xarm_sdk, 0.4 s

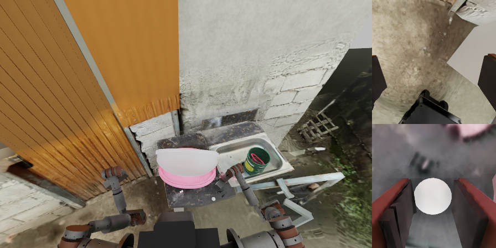R 445 -284 17, 14 15 -98, 71 -71 -1, 28. L 455 456 124, 27 2 -96, 62 -77 15, 72. Camera -87 -40 1275, 70 -1 -72, -3 -100 -3
right.set_servo_cartesian([445.0, -283.9, 17.3, -179.6, -11.7, 44.9])
right.set_gripper_position(325)
left.set_servo_cartesian([455.3, 456.3, 124.1, 170.9, -12.6, 41.0])
left.set_gripper_position(849)

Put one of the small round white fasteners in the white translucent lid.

right.set_servo_cartesian([445.5, -254.2, 107.3, -179.5, -14.0, 45.9])
right.set_gripper_position(181)
